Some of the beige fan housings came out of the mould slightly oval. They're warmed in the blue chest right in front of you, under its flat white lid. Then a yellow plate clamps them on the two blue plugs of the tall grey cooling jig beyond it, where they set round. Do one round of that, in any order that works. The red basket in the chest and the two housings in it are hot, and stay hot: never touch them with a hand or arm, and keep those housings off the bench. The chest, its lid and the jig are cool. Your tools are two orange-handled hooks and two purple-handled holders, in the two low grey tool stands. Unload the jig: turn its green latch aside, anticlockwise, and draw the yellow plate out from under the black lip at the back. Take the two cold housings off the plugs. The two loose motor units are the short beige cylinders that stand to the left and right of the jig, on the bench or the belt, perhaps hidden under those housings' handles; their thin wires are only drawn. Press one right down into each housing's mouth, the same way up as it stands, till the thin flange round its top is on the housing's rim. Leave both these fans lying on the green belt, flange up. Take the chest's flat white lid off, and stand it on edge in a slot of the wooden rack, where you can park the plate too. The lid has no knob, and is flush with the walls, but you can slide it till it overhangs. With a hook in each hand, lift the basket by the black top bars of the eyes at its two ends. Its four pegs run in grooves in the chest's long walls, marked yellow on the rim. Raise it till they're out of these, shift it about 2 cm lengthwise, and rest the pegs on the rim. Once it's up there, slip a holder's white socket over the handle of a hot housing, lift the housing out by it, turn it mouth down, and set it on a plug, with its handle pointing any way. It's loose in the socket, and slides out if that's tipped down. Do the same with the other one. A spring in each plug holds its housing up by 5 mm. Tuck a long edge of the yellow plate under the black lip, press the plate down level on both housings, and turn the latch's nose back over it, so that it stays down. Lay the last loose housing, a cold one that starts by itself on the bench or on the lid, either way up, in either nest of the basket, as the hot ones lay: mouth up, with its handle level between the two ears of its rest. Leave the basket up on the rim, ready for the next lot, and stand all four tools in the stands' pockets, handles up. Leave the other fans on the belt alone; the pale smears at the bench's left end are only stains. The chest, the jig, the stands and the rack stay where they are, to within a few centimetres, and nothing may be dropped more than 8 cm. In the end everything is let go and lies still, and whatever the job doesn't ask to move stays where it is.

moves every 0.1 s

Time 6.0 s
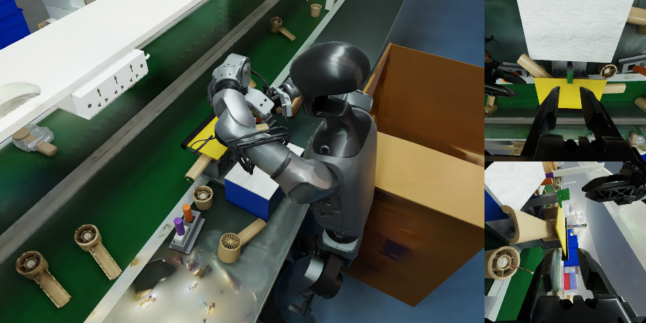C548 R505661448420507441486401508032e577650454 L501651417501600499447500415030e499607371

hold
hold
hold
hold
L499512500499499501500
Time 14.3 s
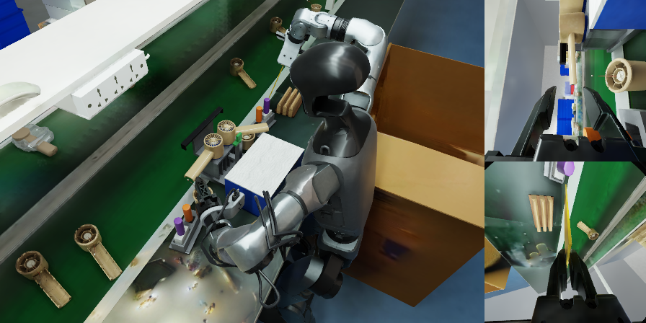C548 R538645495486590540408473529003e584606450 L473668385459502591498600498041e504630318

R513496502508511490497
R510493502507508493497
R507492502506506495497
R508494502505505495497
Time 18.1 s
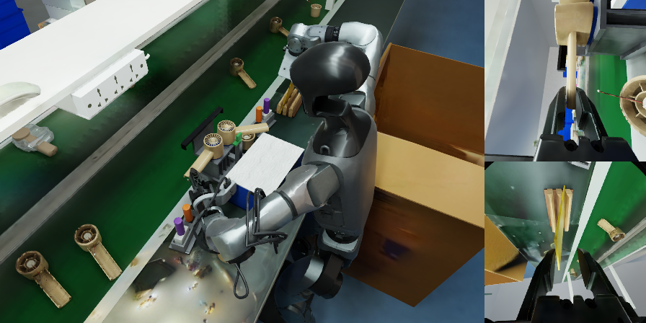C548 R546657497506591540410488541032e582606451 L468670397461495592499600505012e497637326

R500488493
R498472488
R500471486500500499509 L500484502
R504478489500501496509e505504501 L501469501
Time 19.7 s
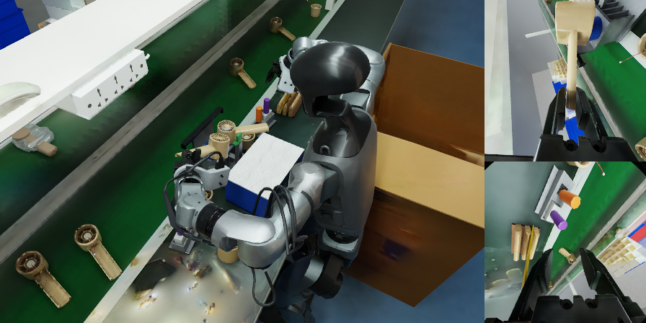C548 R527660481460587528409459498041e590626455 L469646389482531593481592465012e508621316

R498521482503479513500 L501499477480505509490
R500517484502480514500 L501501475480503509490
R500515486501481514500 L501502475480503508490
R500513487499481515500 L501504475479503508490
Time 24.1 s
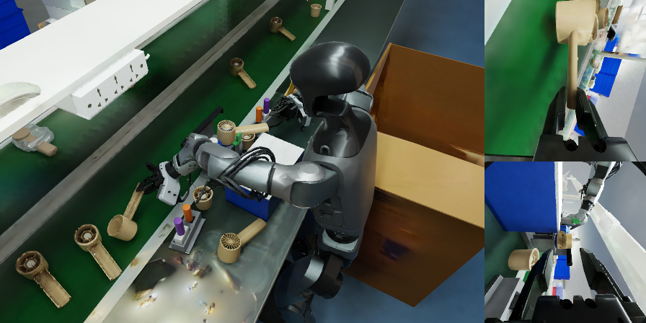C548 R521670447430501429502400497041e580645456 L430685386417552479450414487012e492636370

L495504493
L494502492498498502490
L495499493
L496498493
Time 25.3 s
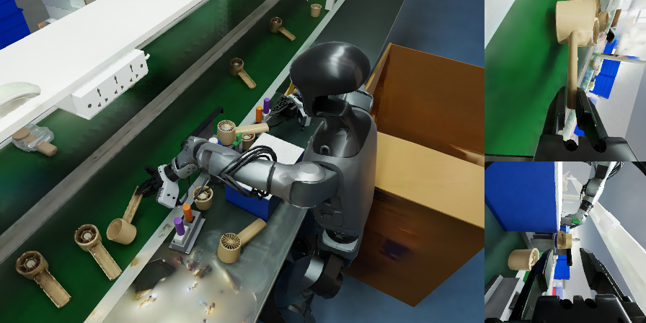C548 R521670447430501429502400497041e580645456 L429686384417551477451414487012e493636372

hold
hold
hold
R490502493500498502500 L499499501500500500540
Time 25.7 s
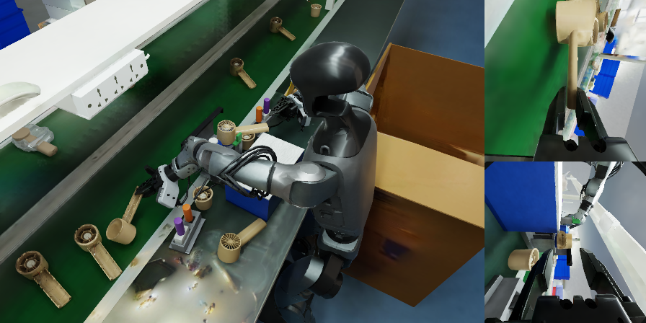C548 R521669447430500428502400497041e580646455 L429686384417550477451414487016e493636371

R481503487499497503500 L500499501500500500540
R479504484500497502500 L500500500501500500540
R482505484500498501500 L500500500501501500538
R484502484 L500500501501501500525
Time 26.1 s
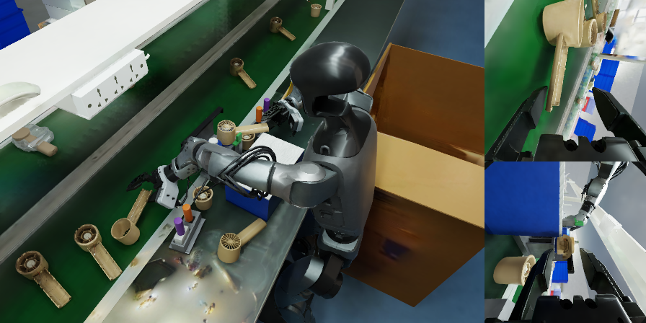C548 R514671442432499426505400497041e576649455 L429686383416550477451413488074e493636371

R484499484 L501501503501500499510
R490497490 L501500502
R495497494
R499498497500500501460 L512492502
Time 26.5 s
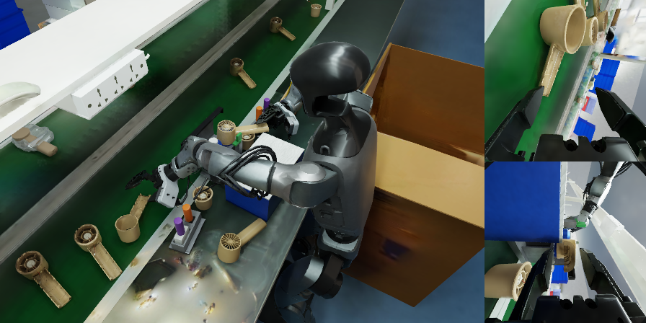C548 R511671439432499427505400497033e575651454 L429685384416550478452413487079e493635371

R499498498499500501460 L524483506
R499499498499500501474 L523487506
R500502499500500499489 L524491508500501498492
R500501499500499500489 L524490507501500498492
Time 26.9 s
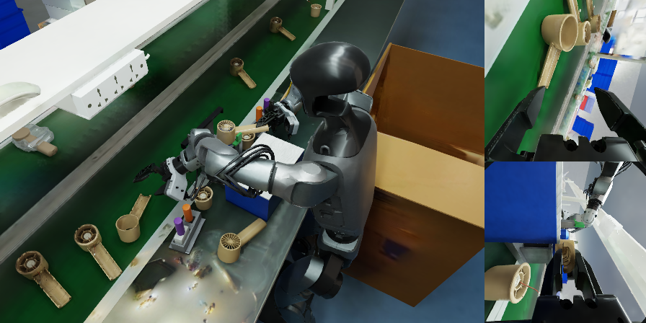C548 R511670439432497427506400498012e576651454 L436679386416549477453413487074e491630368

R500501499500500500489 L523491506507497494500
L521496505513494490500e498486490
R500486499 L518500504517492488500
R500470499 L518502504518491488500
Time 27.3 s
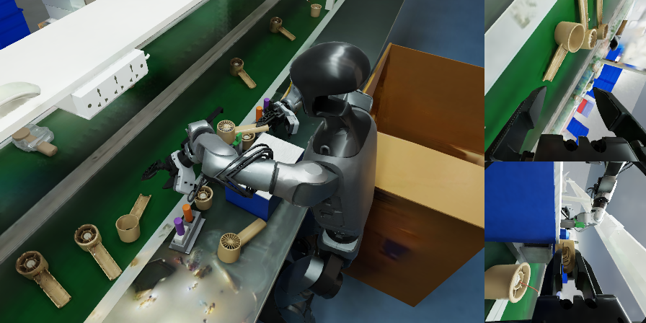C548 R511669439432500427504400496012e576650454 L442677386423560478447421471072e490625364

R500472499 L514503504512494491500
R500466499498499502490 L514501506513494491500
R500463500 L515500505515493490500
R496462502492504503490 L518500505518490488500
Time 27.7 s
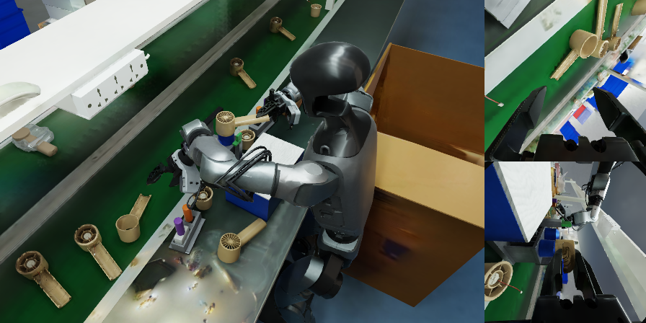C548 R511659439432500427503400496012e578646456 L446677386432571481443433453072e490624359

R492468503486509505490 L520500507518490488500
R488474506481513506490e509501498 L520500507518490488500
R485475509480513506490e506502498 L520500507518490488500
R482478511479513505490 L521501507518489487500
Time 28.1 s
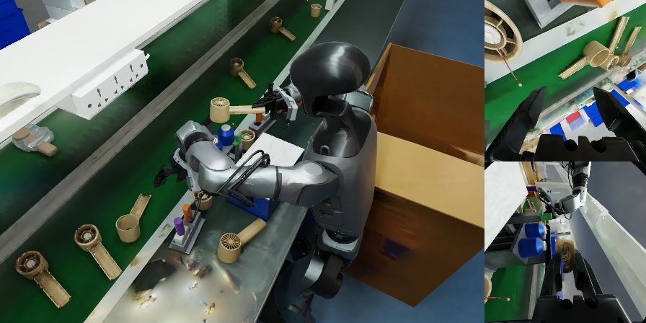C548 R507652440423484438508401515012e581646455 L452676387444582488443451433072e489623353

R480480512478512504490 L522502507518489486500
R479483514478512502490 L522501507517489486500
R478484515478512502490 L522501507517489486500
R477485516478511501490 L522501507517488486500
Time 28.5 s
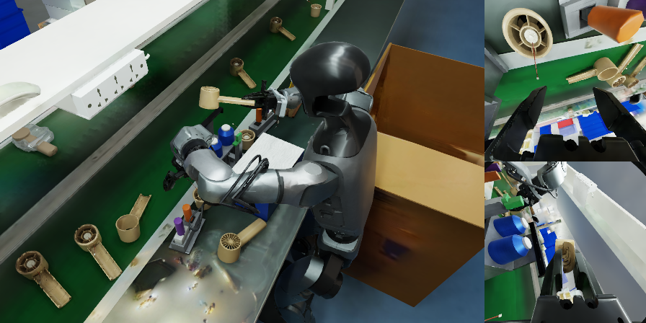C548 R499648444416470456513408538012e579650454 L458676387458590497450474418072e490623348

R476486516478511501490 L522501506517488486500
R476488518478510500490 L522500507516488486500
R477490518477510500490 L521500507516488486500e502509484
R479492518477510500490 L521500507515487486500e503510484
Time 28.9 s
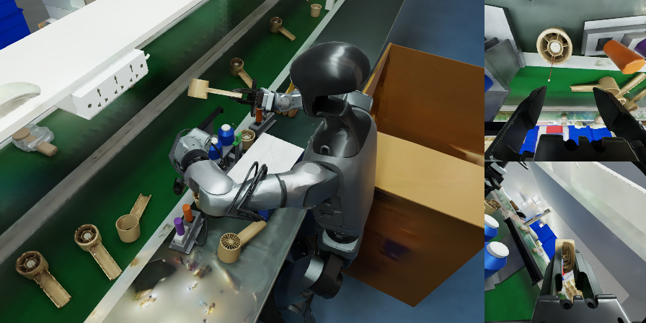C548 R491646449411461475518421559012e576654452 L464677387472596507462495408072e490624341

R481493517478510500490 L520498507516487487500
R483494517478509499490 L519496507516487487500
R484495516478509500490 L519497506515487486500
R485496516478508500490 L519498506515487486500
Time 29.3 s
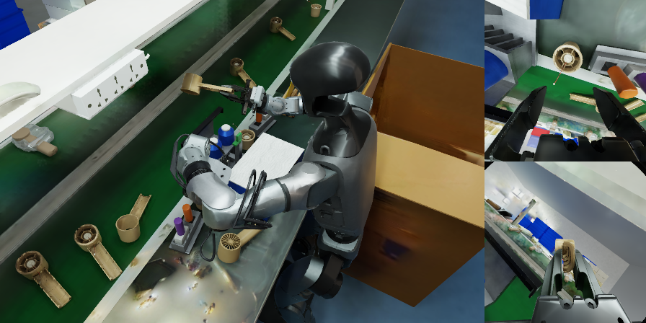C548 R485646454409459496524439576012e573657450 L470677388483597518480515403072e492626335

R486497516478508500490 L518499505515486486500
R487497517478508499490 L518499504515486486500
R488498516478507499490 L517499504515486486500
R490498516478507499490 L516499503514486486500
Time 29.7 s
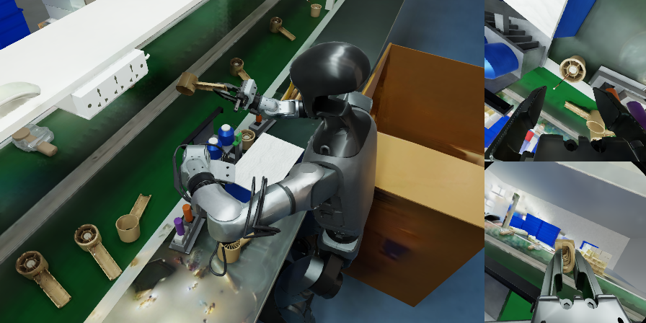C548 R480647458408464514529460587012e569660449 L474677387494595531502531405072e495626329

R491498516478507499490 L515499502514485487500
R491499516478506499490 L515499502514485487500
R491500516478506500490 L514500501514485487500
R493501516478506500490 L513500502513485487500
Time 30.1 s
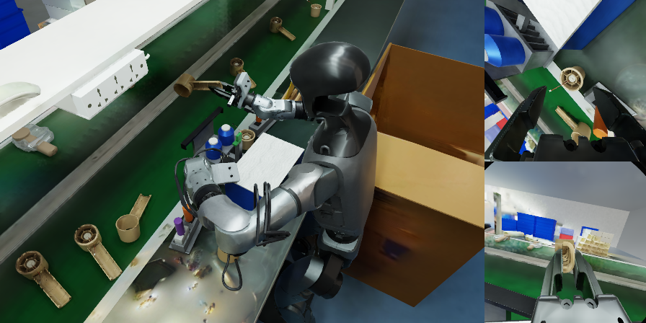C548 R476649463408473530535484593012e566661447 L478677386499590544525543413072e499626324

R494501516478505499490 L512500500513484487500
R495502516478505499490 L512501499512484487500
R495503515477505499490e490504494 L512502498512483487500
R496504515477504500490e490504494 L512502499511483487500
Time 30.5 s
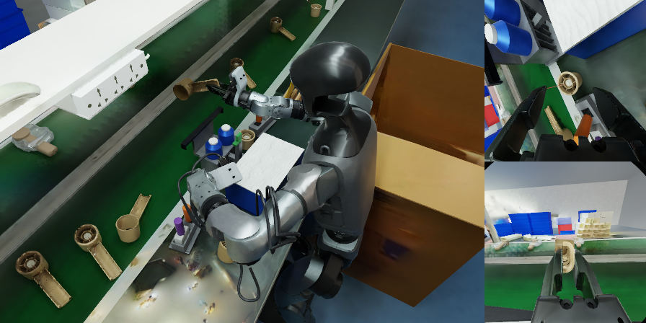C548 R474652467410486540539510591012e563662446 L481678385501583556548548427072e503625319

R497504516478504500490 L511502498511483487500
R498504516479504499490 L510502498511483488500
R498507515478504499490 L509502498510482488500
R499508514478504499490 L509502498510482488500
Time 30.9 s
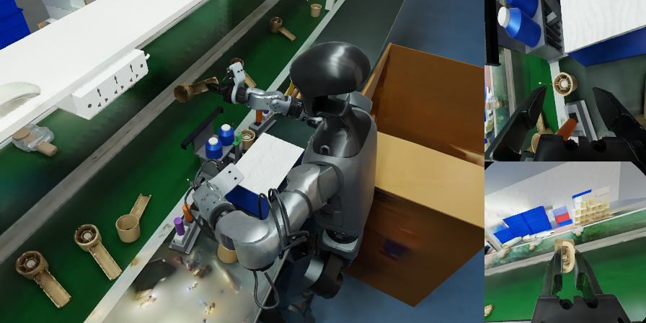C548 R474656472411500546544533584012e560662445 L482678384497576565568549446072e507624316

R499509513478504499490 L509503498510481487500
R501509513478504499490 L508503497509481488500
R501509512477503499490 L507503497509481488500
R502509511477503499490 L506503497508481488500
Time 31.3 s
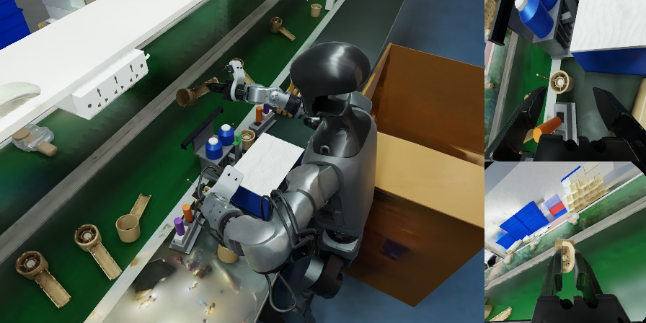C548 R474660475414515548548554569012e558662444 L483679382491569571584544468072e511622314

R502510510477502500490 L506503497508480488500
R504511510478502500490 L506503497508480488500
R504511509478502500490 L505503497508480488500
R505510508478502500490 L504503497508480488500
